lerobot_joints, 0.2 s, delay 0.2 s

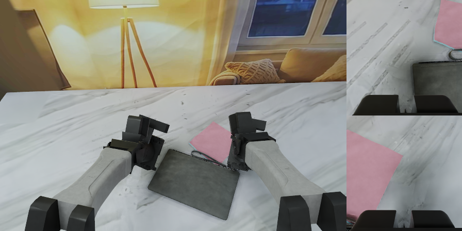R joints 4 135 111 -36 14 20, 542 -213 13, 50 -21 -84, -34 -94 3, 0. L joints -14 138 113 -25 9 11, 564 66 17, 58 -30 -76, -46 -89 0, 0. Camera 102 -7 696, 71 0 -70, -2 -100 -2
{"right_j1.pos": 3.8, "right_j2.pos": 135.5, "right_j3.pos": 111.2, "right_j4.pos": -35.7, "right_j5.pos": 13.9, "right_j6.pos": 19.8, "right_grip.pos": 0, "left_j1.pos": -13.9, "left_j2.pos": 137.6, "left_j3.pos": 112.8, "left_j4.pos": -25.3, "left_j5.pos": 8.7, "left_j6.pos": 10.8, "left_grip.pos": 0}

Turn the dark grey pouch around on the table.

{"right_j1.pos": 3.7, "right_j2.pos": 135.2, "right_j3.pos": 109.1, "right_j4.pos": -33.0, "right_j5.pos": 13.4, "right_j6.pos": 20.3, "right_grip.pos": 0, "left_j1.pos": -14.1, "left_j2.pos": 138.7, "left_j3.pos": 111.4, "left_j4.pos": -23.2, "left_j5.pos": 9.0, "left_j6.pos": 10.3, "left_grip.pos": 0}
